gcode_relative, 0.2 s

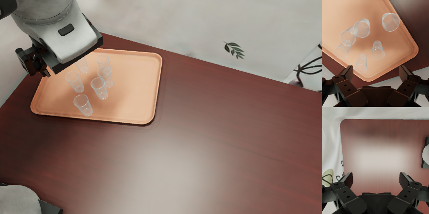R 328 -309 316, 0 0 -100, -100 -1 0, 85. L 323 339 105, 13 27 -95, -90 44 0, 85. Camera 89 29 494, 45 18 -88, 35 -94 -1

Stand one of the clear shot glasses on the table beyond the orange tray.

G4 P0
